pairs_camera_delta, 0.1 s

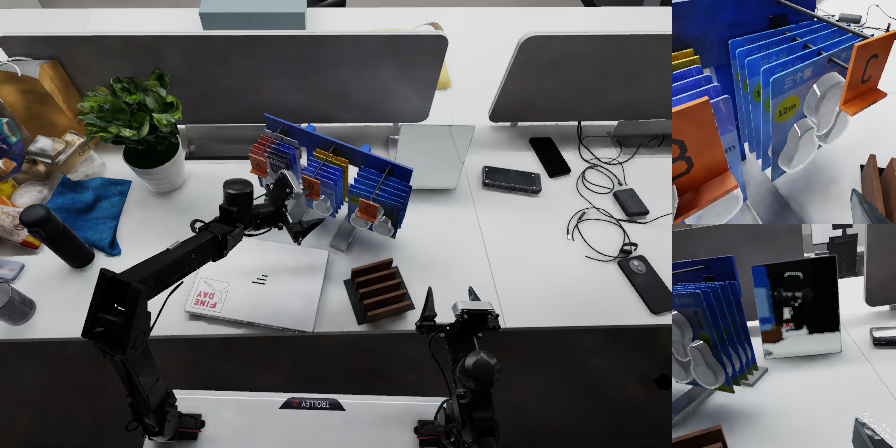R 239 142 860, -5 -85 53, 99 3 14, 88. L -56 -41 947, 85 -21 48, 46 74 -49, 88. Camera 987, 1 -54 -84

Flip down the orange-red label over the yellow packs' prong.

R: position x=+0 y=+0 z=+0 rotation rx=+0.0 ry=+0.0 rz=+0.0 grip=+1 | L: position x=+3 y=-5 z=+2 rotation rx=+0.5 ry=+0.4 rz=-0.6 grip=+1
